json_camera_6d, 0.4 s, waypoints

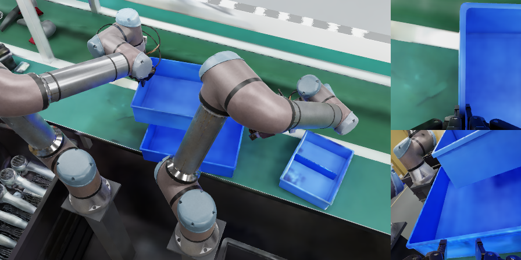R 218 15 1352, -81 46 36, 12 -47 87, 39. L -211 -185 1398, 3 59 80, 98 15 -14, 7. Camera 1215, 0 -59 -80
{"right": {"position": [0.218, 0.015, 1.352], "rotation": [-0.577, -0.750, -0.324, 0.122, -0.471, 0.873], "gripper": 0.039}, "left": {"position": [-0.211, -0.185, 1.398], "rotation": [0.201, -0.792, 0.577, 0.979, 0.146, -0.141], "gripper": 0.007}}

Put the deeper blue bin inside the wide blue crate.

{"right": {"position": [0.218, 0.015, 1.352], "rotation": [-0.577, -0.750, -0.324, 0.122, -0.472, 0.873], "gripper": 0.039}, "left": {"position": [-0.133, -0.108, 1.352], "rotation": [0.225, -0.785, 0.577, 0.973, 0.156, -0.169], "gripper": 0.000}}
